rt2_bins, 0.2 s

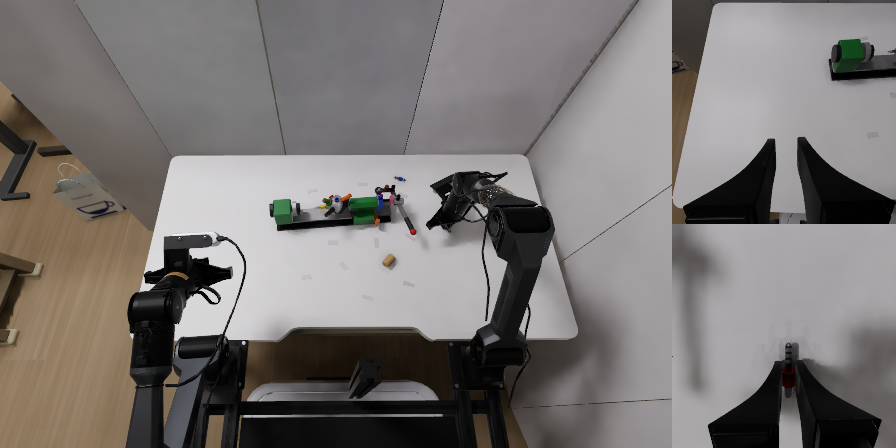R 384 -294 19, 0 -1 -100, 50 -87 1, 10. L 168 317 260, 64 4 -77, 6 -100 0, 17. Camera -126 32 1012, 46 0 -89, 0 -100 0

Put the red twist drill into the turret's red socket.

0 129 131 156 128 127 129 255 128 128 128 128 128 128 210
